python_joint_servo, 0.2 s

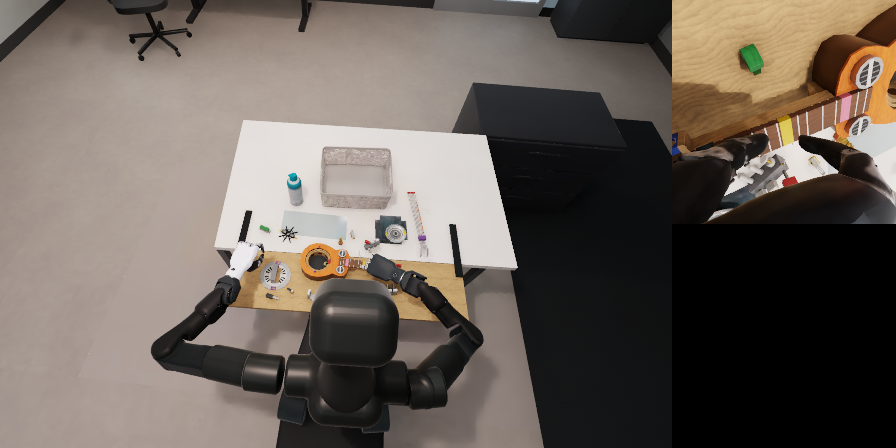R joints -37 -42 39 -7 -64 -26 4, 431 -76 97, 30 33 -89, 17 90 39, 21, tips -17 95 167, -16 141 177, -33 104 137, -39 104 115, -53 104 115. L joints -18 71 -35 -18 9 15 19, 430 329 163, 35 -61 -71, 82 -17 55, 7, tips 42 114 145, 40 153 143, 50 116 106, 63 116 91, 86 113 82. Camera -88 29 1286, 52 3 -86, 8 -100 2
right.servo_j([-0.648, -0.729, 0.673, -0.126, -1.110, -0.446, 0.073])
right.gripper.move(0.021)
right.move_thumb(-0.017, 0.095, 0.167)
right.move_index(-0.016, 0.141, 0.177)
right.move_middle(-0.033, 0.104, 0.137)
right.move_ring(-0.039, 0.104, 0.115)
right.move_little(-0.053, 0.104, 0.115)
left.servo_j([-0.307, 1.247, -0.618, -0.306, 0.163, 0.260, 0.328])
left.gripper.move(0.007)
left.move_thumb(0.042, 0.114, 0.145)
left.move_index(0.040, 0.153, 0.143)
left.move_middle(0.050, 0.116, 0.106)
left.move_ring(0.063, 0.116, 0.091)
left.move_little(0.086, 0.113, 0.082)

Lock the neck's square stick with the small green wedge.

right.servo_j([-0.850, -0.815, 0.933, -0.061, -1.056, -0.452, -0.032])
right.gripper.move(0.020)
left.servo_j([-0.163, 1.082, -0.323, -0.461, 0.437, 0.458, 0.045])
left.gripper.move(0.005)
